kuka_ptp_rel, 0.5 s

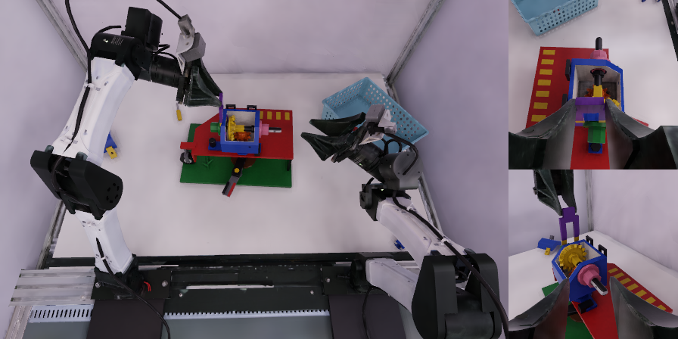R joints 1 65 26 67 -52 23, 294 -158 305, 52 80 29, 84 -54 -1, 39. L joints -14 116 127 -70 68 56, 379 63 323, -3 -95 -32, -100 3 2, 25. Camera -89 -10 837, 47 -2 -88, -2 -100 1

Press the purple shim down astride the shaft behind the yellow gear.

L: PTP_REL {A1 -0.09, A2 -0.65, A3 -1.11, A4 1.49, A5 0.28, A6 -0.50}
L: GRIP(0.0)
